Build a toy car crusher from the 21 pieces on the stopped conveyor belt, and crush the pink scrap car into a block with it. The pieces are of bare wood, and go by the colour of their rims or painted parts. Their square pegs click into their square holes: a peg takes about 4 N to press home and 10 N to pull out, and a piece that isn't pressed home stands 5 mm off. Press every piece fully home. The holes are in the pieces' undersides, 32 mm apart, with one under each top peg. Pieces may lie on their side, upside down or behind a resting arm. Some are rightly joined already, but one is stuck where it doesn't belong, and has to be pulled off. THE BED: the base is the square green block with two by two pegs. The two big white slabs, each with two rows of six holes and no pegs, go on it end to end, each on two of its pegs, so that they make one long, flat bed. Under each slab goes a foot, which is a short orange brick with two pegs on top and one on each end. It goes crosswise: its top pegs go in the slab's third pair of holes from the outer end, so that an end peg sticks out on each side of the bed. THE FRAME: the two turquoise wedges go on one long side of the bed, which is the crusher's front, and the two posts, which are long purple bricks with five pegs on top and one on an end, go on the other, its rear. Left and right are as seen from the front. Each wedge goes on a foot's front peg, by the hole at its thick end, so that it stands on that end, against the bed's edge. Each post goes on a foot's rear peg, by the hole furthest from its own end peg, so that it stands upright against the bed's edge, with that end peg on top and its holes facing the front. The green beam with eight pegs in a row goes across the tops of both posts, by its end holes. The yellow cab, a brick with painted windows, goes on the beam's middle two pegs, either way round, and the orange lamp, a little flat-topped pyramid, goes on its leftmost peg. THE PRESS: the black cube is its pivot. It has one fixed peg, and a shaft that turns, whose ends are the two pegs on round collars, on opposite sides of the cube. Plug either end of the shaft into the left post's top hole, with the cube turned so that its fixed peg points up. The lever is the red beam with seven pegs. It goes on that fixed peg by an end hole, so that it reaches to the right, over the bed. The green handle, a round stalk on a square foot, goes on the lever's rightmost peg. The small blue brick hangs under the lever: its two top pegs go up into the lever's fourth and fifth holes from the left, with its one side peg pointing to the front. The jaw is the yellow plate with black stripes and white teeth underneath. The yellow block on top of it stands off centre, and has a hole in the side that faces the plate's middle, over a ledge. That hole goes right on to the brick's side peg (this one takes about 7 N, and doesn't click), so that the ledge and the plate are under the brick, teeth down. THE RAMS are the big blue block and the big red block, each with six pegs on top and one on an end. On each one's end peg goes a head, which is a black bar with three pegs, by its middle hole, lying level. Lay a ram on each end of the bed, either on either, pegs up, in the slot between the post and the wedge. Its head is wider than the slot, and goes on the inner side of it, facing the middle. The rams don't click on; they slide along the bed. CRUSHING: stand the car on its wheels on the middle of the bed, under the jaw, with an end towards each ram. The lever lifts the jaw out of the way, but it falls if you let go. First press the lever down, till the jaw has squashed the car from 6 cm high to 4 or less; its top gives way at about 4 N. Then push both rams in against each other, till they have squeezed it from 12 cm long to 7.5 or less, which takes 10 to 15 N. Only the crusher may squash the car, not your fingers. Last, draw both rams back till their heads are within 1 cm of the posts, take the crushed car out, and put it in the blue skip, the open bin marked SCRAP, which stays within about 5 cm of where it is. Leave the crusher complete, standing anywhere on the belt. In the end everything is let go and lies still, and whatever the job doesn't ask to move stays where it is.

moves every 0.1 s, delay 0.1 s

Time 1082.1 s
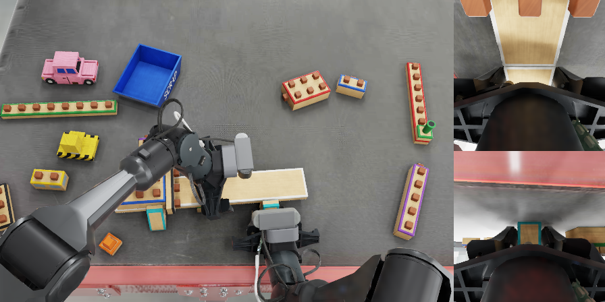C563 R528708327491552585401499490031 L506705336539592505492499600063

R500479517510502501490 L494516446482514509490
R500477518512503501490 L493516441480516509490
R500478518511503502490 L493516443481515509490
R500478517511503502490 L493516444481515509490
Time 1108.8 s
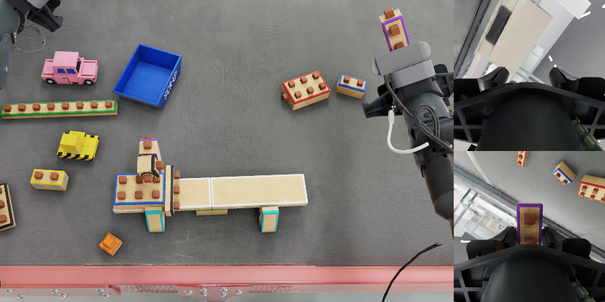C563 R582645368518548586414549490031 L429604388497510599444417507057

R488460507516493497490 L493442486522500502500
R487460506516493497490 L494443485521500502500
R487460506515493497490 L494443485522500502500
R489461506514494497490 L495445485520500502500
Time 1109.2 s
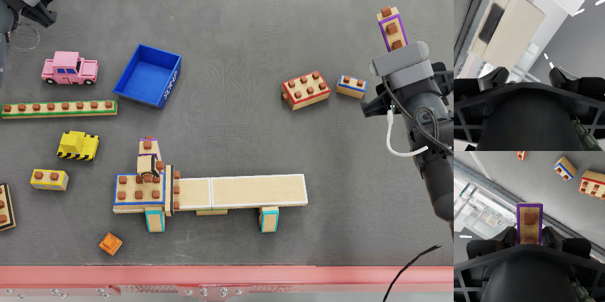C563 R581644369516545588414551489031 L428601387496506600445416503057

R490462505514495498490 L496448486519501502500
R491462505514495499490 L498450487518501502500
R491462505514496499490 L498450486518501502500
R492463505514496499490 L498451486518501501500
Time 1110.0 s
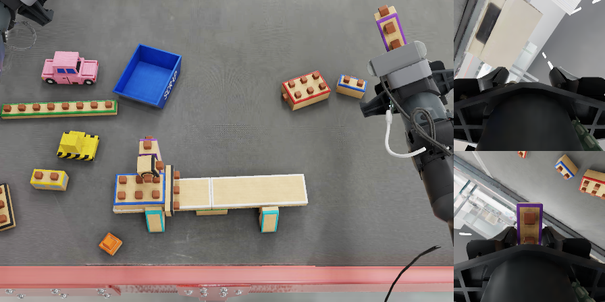C563 R581644369516544588415552489031 L427600387496504600446416501057

R491464505513495500490 L498451487518501501500
R492464505513496499490 L498451487518501501500
R493464505514496499490 L499451487518501501500
R493464505514496500490 L499451487518501501500
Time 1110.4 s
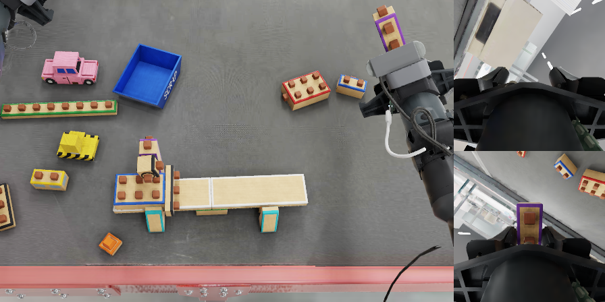C563 R580643369516544588415552489031 L427600387496504600446416501057

R492464505513496499490 L499451487518501502500
R492464504513495499490 L500451487518502502500
R492464504513496500490 L500451487518502501500
R492464504513496499490 L500451486518502502500
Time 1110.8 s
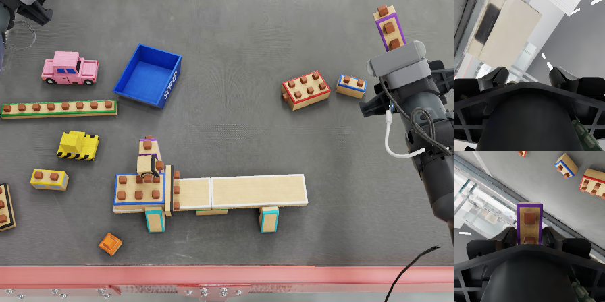C563 R580643369516544588416553489031 L427600387495504600446416501057

R500500500500500500490 L500500500500500500500
hold
R498494501 L500491498503500500500
R495483506507498500490 L501474498510501501500
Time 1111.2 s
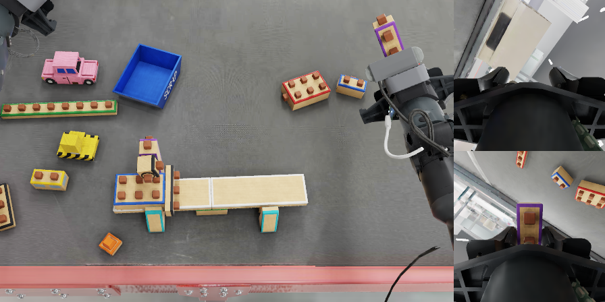C563 R582648367518550585416552487031 L426608387494514599445417509057

R494476508510497500490 L501464497514502501500
R494475509510497500490 L501462496515502500500
R494475509510496500490 L501462496515502501500
R494475509510496499490 L500460496515501501500
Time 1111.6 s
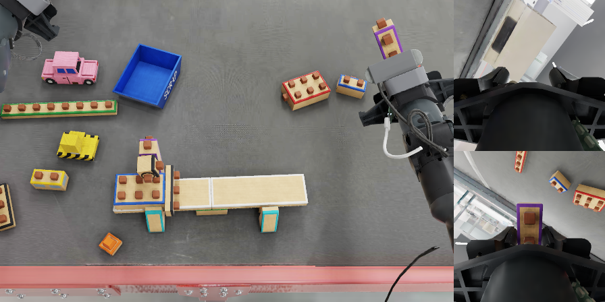C563 R582649367518551584415551487031 L427610388495517598445417511057

R494475509510496499490 L500458496515501501500
R494474509510497500490 L500458496516501501500
R495474509510497499490 L500458496516501501500
R493474509511496499490 L501458496516501501500
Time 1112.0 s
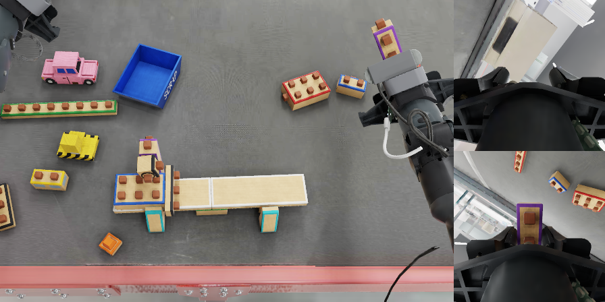C563 R582650367518552584415551487031 L426611388494517598444418511057

R489473511513493497490 L501458496516502501500
R481471513515489494490 L501458496516502501500
R470469514518483491490 L501458496516502501500
R458467513520477489490 L500458496516501501500
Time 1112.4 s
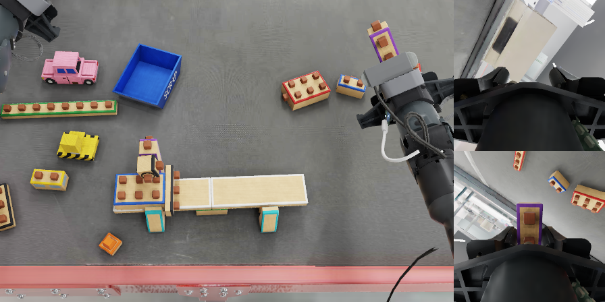C563 R580650367516550585417554484031 L427611388495517598445418511057

R447467509522472488490 L500458496516501501500
R436466504523468487490 L500458496516501501500
R425466496524464487490 L500458496516502501500
R416469487524460488490 L501458496516502501500
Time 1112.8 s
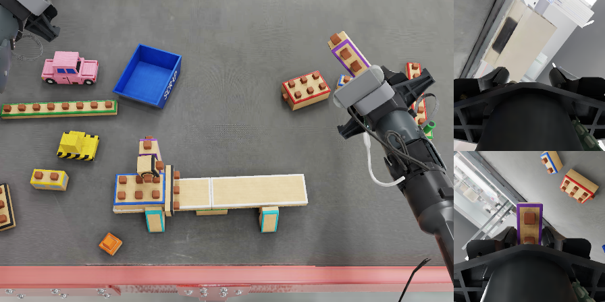C563 R563651368494538592434568468031 L426611388494517598444418511057

R410474475523456491490 L500458496516502502500
R406480463520454494490 L500458496516501501500
R407486451517453497490 L500458496516501501500
R411491441514453499490 L500457496516501501500
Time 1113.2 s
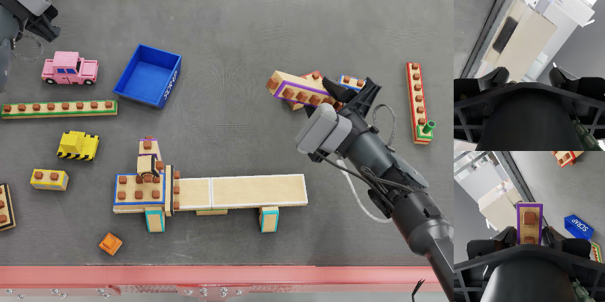C563 R540653360462529588459580456031 L427611388495517598444418511057

R420494434511455502490 L500458496516501502500
R431495431509459504490 L500458496516501502500
R443494433506463506490 L500458496516502501500
R455492440504469507490 L501458496516502501500
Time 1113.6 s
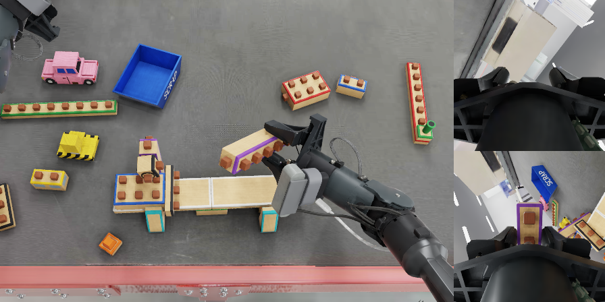C563 R517658338427526563486584448031 L426611388494517598445418511057

R466489451503475508490 L501458496516502501500
R477486465502483508490 L500458496516501501500
R485482481501490509490 L499458496516501501500
R490481491501494509490 L500458496516501501500
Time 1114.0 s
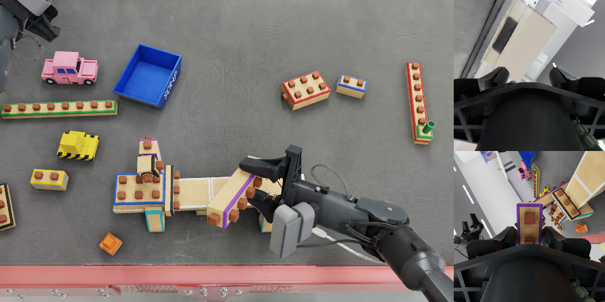C563 R509661323414526544499585447031 L427611388495517598444418511057

R492480495500496509490 L500458496516501501500
R493480496500497509490 L500458496516502501500
R493481497500497509490 L501458496516502501500
R493480497500497510490 L500458496516502502500
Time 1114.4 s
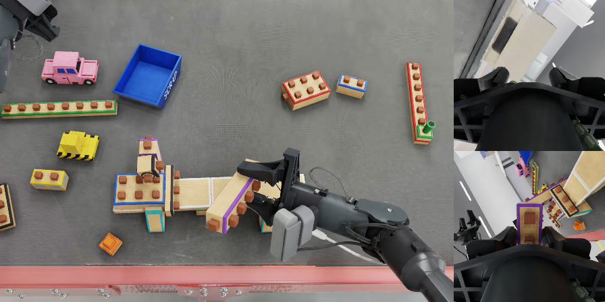C563 R509661322414527543500585448031 L427611388495517598444418511057

R493480497500497510490 L500458496516501502500
R493480497500497509490 L499458496516501502500
R494480498500498509490 L499458496516501501500
R494480498500498509490 L500458496516501501500
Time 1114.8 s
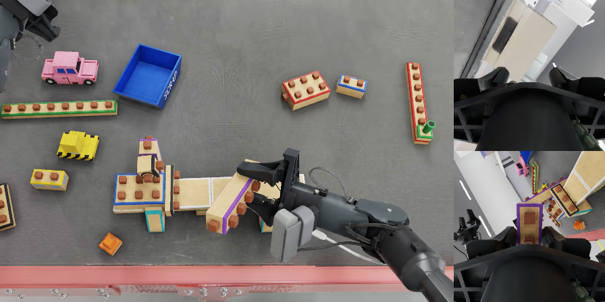C563 R509661322413526542501585448031 L427611388495517598444418511057

R494480498500498509490 L500458496516501501500
R494480498500498510490 L500458496516502501500
R494481498500498510490 L501458496516502501500
R494481498500498509490 L500458496516502502500
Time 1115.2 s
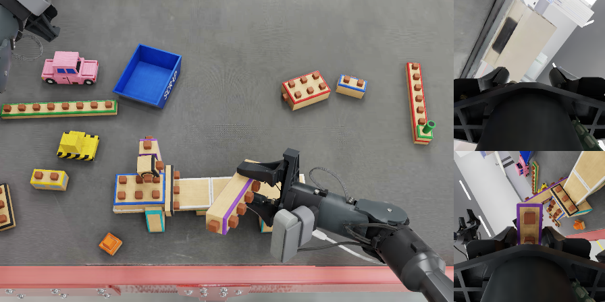C563 R509661322413526542501585448031 L427611388495517598445418511057

R494480498500498509490 L500458496516501501500
R500500500500500500490 L500500500500500500500
hold
R499496500 L500492500503500501500
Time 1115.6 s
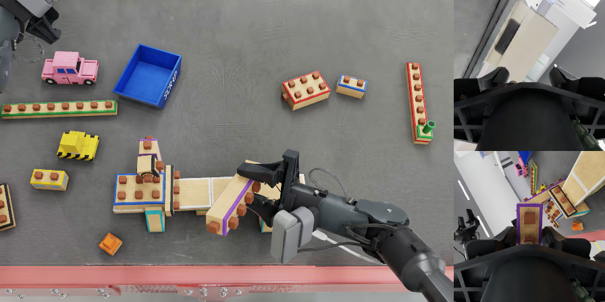C563 R509662322414529543503586448031 L427615387494522597444419515057

R496488500500499506490 L501475501510501501500
R495485500500499507490 L501465501514501501500
R495484500500499508490 L500462501514501501500
R495484500500499508490 L500462501514501501500
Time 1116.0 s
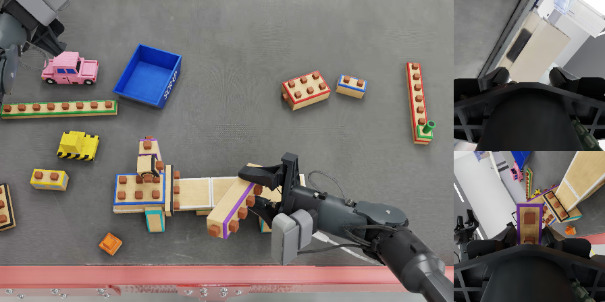C563 R510665322415532543506586449031 L427620387494529595443420521057

R495484500500499508490 L500461501515501501500
R495484500499499508490 L500460501515501501500
R495484500499499508490 L500460501515502501500
R495484500499499508490 L500460501516502501500
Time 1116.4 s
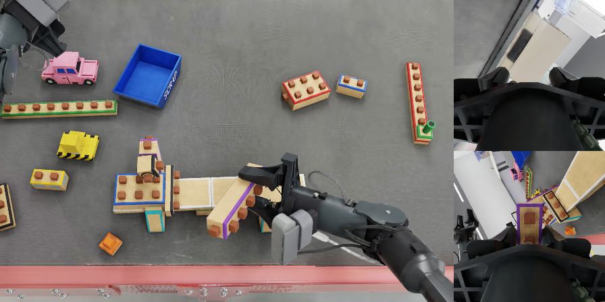C563 R510665322415532543507586449031 L427621387494530595443421521057

R495484500499499508490 L500458500518501502500
R495484500499499509490 L501455499520502503500
R495483500499500509490 L505449497524503504500
R494483500499499509490 L510443493527505505500
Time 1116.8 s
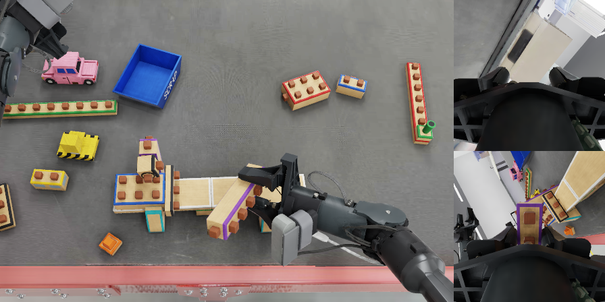C563 R510665322415532543507586449031 L427622388494529595444420521057

R494483500499499509490 L517438488530508505500
R495483501499500509490 L525438484532511506500
R495483501499500509490 L534440478533516506500
R495483501499500509490 L545445472532521507500
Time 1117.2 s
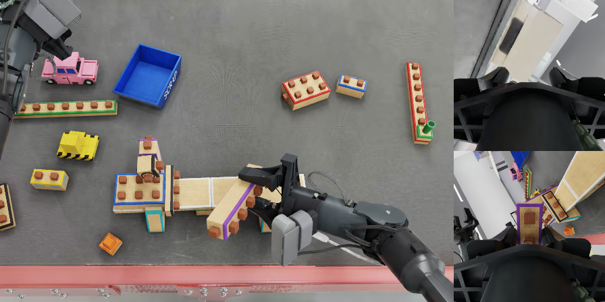C563 R510665322416532543507586449031 L431618386498515599450414512057

R495483501499500509490 L557452465530527507500
R495483501499500509490 L566461457527531506500
R495485500499499508490 L574472448523536506500
R496488499500499506490 L579485438518541505500
